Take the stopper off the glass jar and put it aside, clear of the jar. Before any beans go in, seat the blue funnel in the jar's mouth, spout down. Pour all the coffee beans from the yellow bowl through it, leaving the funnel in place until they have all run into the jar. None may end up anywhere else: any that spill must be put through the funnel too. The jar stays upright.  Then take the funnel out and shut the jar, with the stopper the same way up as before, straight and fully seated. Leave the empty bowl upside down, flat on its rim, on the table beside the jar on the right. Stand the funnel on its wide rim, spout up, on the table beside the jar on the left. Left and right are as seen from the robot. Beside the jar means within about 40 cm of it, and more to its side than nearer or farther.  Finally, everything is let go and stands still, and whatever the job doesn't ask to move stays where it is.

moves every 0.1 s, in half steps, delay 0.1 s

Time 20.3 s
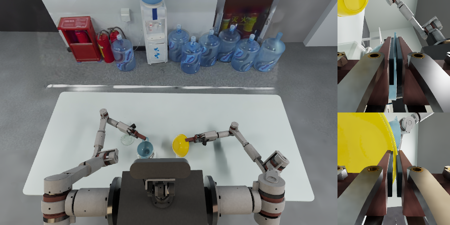C558 R525793382403489478511401503003e633765326 L461784381586489450485401496002e402766340

hold
hold
hold
R504500501501496496514 L503478500497500510499
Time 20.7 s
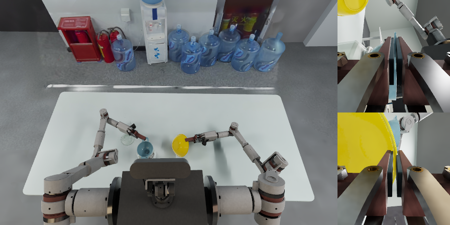C558 R525793382403488478511401503003e632766326 L461784381586489450485401496002e402766340

R510498503502492491507 L504458501495500522499
R516500505506492487518 L504430498498500519499
R518502507505494484511 L504406498499500514499
R522508508505498481522e518488500 L486406499496500512499
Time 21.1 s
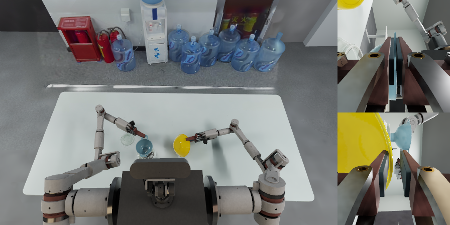C558 R527793383404495473504400501017e633764328 L461773381587499450499400500002e405768337

R523516506506500479515e521492494 L467412499492500506499e486496507
R522520505506500479522 L450460498475498518499e462500502
R521526506506500477514 L439508496458498533499
R516528505507500475520 L438536491446498541499
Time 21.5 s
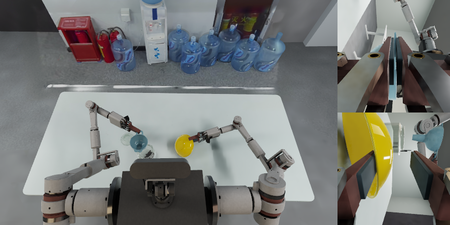C558 R531797384405512473489401497042e638761328 L454760381587502451511402515002e403768337

R513532503509500476513 L440550488440496544499
R510534503508500478518e505498497 L440556482439494546499
R507536501505500478511e501502496 L438558481439494546499
R502534501505500481514 L437556477439492546499
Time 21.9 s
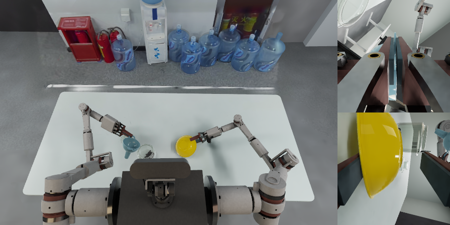C558 R534805385408530474471405492064e641759328 L441771378587509451539427555002e394770334

R501536498507498482508 L436552474439490546499
R503532500505498484508 L436550471439488546499
R504528501504500485500 L437548469440488544499
R510520503504500485500e498506493 L438544468440486544499
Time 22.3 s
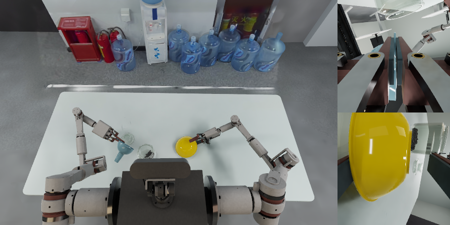C558 R534813385414544475458410488076e642758328 L426783371586518451551483584002e384772329

R515512504504500485500e498506493 L437540467439484546499
R521498506504500488500 L438538468440484544499
R528492507503500490500 L441536468440482544499
R540480512502500494500 L446534469440480544499
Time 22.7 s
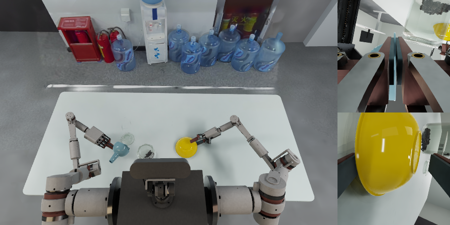C558 R538814385418552476450415486076e643758328 L415790365584524452539533586002e378773324

R547468512 L447534470442480543499
R551462513 L453536472442478543499e488506483
R551462511 L456538475442476543499e493506484
R542474506 L462546480448478538499
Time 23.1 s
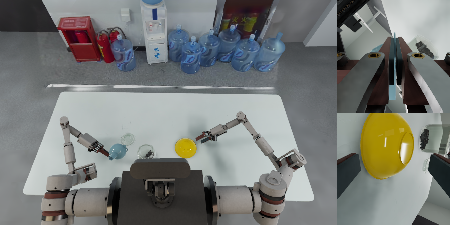C558 R548807388419554476448416486076e648753327 L403799358582532453503580560002e373774319

R533486501 L467556483454480534499
R516494500 L475562490469488522499
R504498501 L479564494486494511499
L488552496493498505499
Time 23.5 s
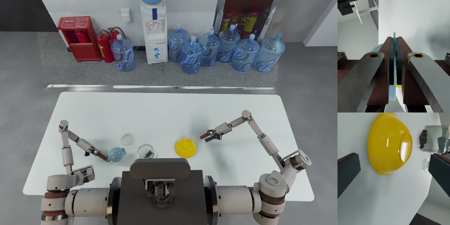C558 R553805388419554476448416486076e650752326 L397811357581536454482590539002e370774317

L494540498
L497528500
L498518499
L500510500
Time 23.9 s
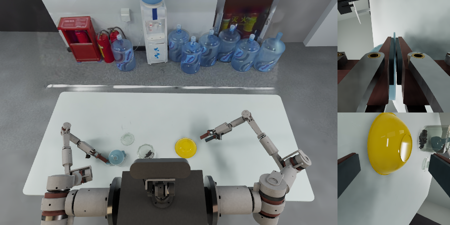C558 R553805388419554476448416486076e650752326 L396818356581536454482591538002e368774317

L500504500
hold
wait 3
L503498497502500501514
L504496495500500503509
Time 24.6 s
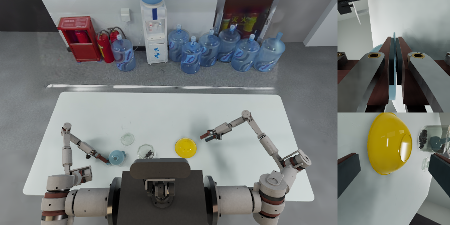C558 R553805388419554476448416486076e650752326 L396819356581536454482590539003e367774316

L504496495502500504520
L505494494503500505513
L501496496504500508520
L496498499505500509513
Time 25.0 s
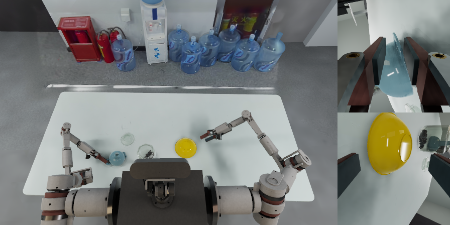C558 R553805388419554476448416486076e650752326 L396817355579541455478588541026e368775314

L486498504505500509512
L477498509505500507506
L470492514503500505506
L468486517
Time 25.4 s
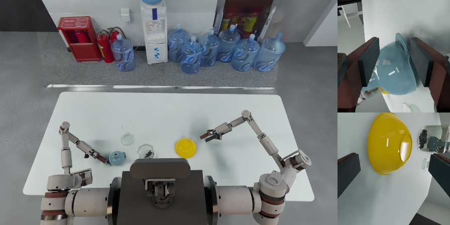C558 R553805388419554476448416486076e650752326 L393817357577546456473586543038e367774314

L469474522506502502500
L470462524512504502500
L488452534532516508510
L503446544550526515510
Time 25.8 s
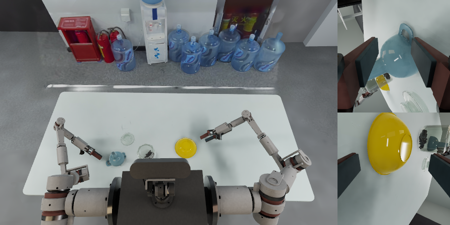C558 R553805388419554476448416486076e650752326 L387809362573554458473579555042e364772317

L528452551557534518517
L547458556560540521512
L563464559559546522517e533502527
L568468559555548524511e533498532
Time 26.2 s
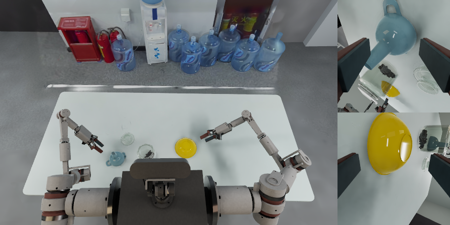C558 R553805388419554476448416486076e650752326 L395800373552580469485544589061e367771321

L577474560551552526517
L578480559548556529512
L580486557542558531509
L580492557536558535500
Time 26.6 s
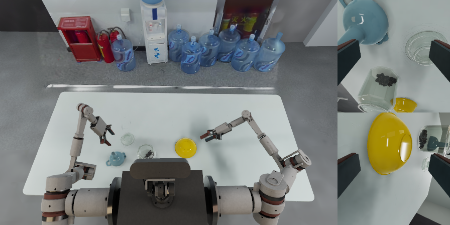C558 R553805388419554476448416486076e650752326 L411796386523596486518510598077e372768330

L572504551529550531500
L564516542521544528500e534482541
L544526528513528519500e529494521
L533532517505516509500
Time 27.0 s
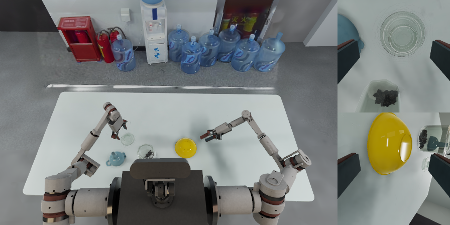C558 R553805388419554476448416486076e650752326 L425799396502600499548500588077e376764338

L514520509502506504500
L504506501
hold
hold
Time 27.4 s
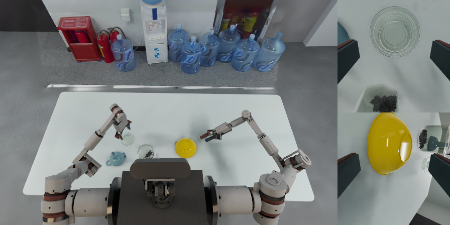C558 R553805388419554476448416486076e650752326 L426802397500600499550501587077e378765338

hold
L500526500
L502550501
L500558497
L498556499
L498544499500500500495
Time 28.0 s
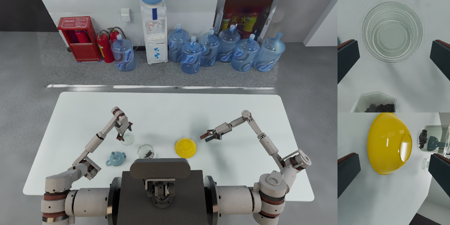C558 R553805388419554476448416486076e650752326 L427811397501600500549500587077e378767336

L500532497500500500495
L500518497499500502462
L498508499499500502464
L500502500500500500474
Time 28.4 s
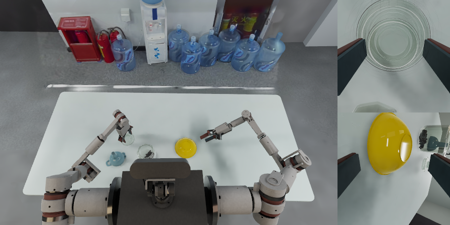C558 R553805388419554476448416486076e650752326 L427817397500600500549500587057e377768334

L500500500500500500488
L500500500500500500488
L500500500500500500488
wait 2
L500474500
L501450498
L508418499
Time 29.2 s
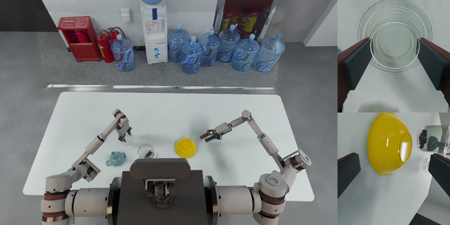C558 R553805388419554476448416486076e650752326 L426812396499600499550501587051e378767336

L512398495
L524386486
L535380477
L554388462e584486533
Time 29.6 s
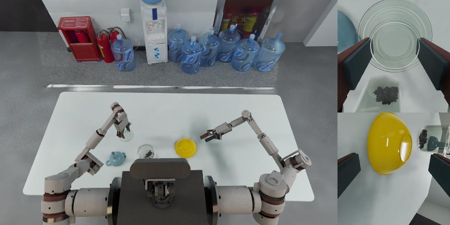C558 R553805388419554476448416486076e650752326 L429793393499600499549502587051e384763342

L566400451e605492524
L583422436
L589438428
L591462427
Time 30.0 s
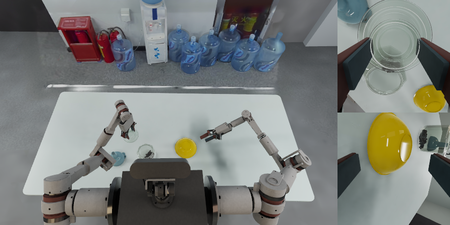C558 R553805388419554476448416486076e650752326 L442773382499600499548501587051e403761347

L591482427
L575502437
L560514448e525510485
L537524468e491508492
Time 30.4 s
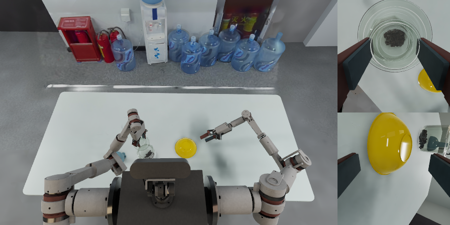C558 R553805388419554476448416486076e650752326 L460771368500600500549500587051e419762343

L517530483
L504532493
L501530498
L500518500
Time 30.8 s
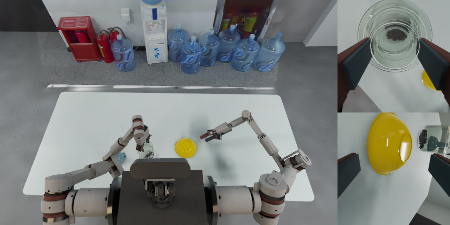C558 R553805388419554476448416486076e650752326 L464776364500600500549500587051e417765341

L498508499
Le485498506
Le486496507
hold
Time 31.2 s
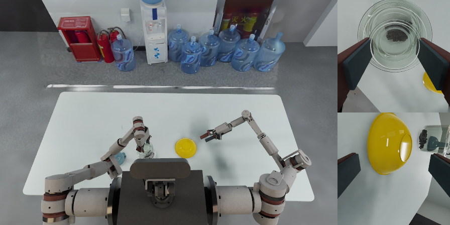C558 R553805388419554476448416486076e650752326 L463779364500600499549501587051e415765341

hold
hold
L497508497
L494516495
L494522495
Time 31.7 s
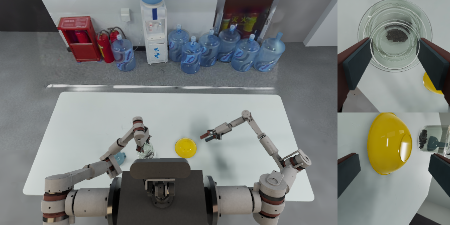C558 R553805388419554476448416486076e650752326 L463779364500600500549500587051e413765341

L497526497
L497526500
L499524502
L500518503
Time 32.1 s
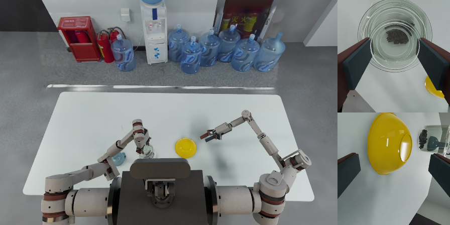C558 R553805388419554476448416486076e650752326 L463785364500600500549500587051e410768339

L500514503
L500506503
hold
hold
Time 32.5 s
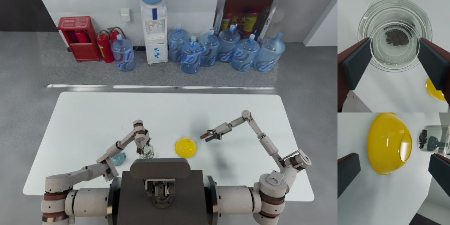C558 R553805388419554476448416486076e650752326 L463787364500600499549501587051e408768339

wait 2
L500506500
L500510500
L498506499500500500528
L498502499500500500528
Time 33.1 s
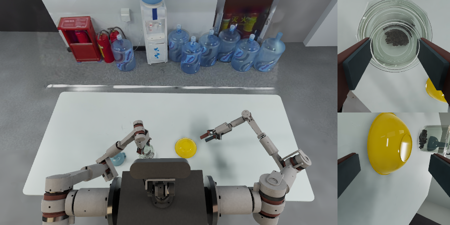C558 R553805388419554476448416486076e650752326 L463788364500600499549500587054e408768338

L500500500500500500523
L500500500500500500507
hold
hold
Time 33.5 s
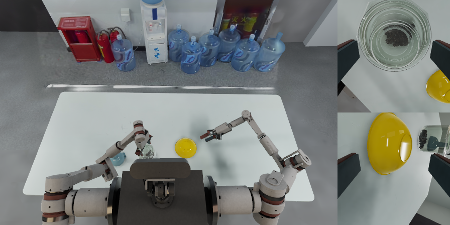C558 R553805388419554476448416486076e650752326 L463788364500600499549500587077e408768339

hold
L500480500
L500460500
L504442501
L504432501
L503448503
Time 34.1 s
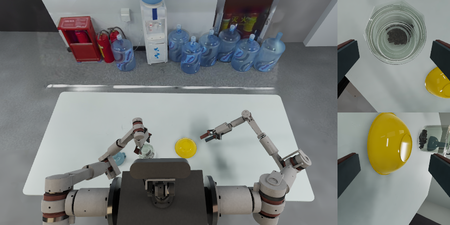C558 R553805388419554476448416486076e650752326 L462779364499600499549501587077e412766341

L503470503
L502488501
L500496500
hold
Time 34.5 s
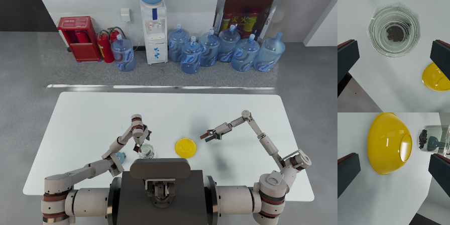C558 R553805388419554476448416486076e650752326 L462774364499600500550501587077e417763343

hold
hold
hold
hold
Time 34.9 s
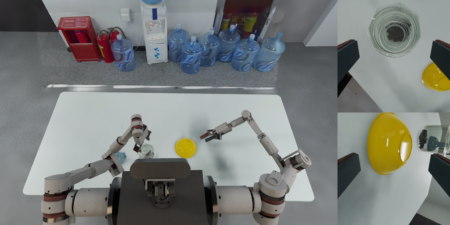C558 R553805388419554476448416486076e650752326 L462774364500600500550500587077e417763343

hold
hold
hold
hold
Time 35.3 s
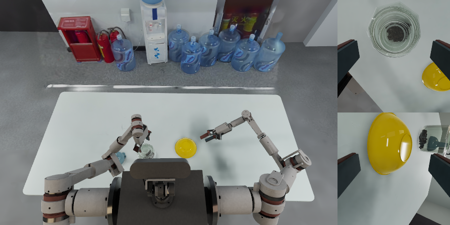C558 R553805388419554476448416486076e650752326 L462774364500600500549500587077e417763343

hold
hold
hold
hold
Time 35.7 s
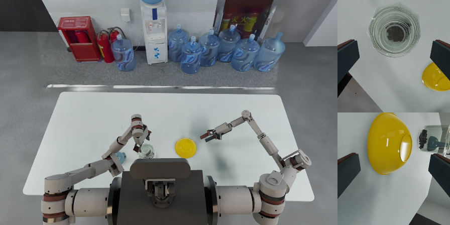C558 R553805388419554476448416486076e650752326 L462774364500600500549500587077e417763343

done
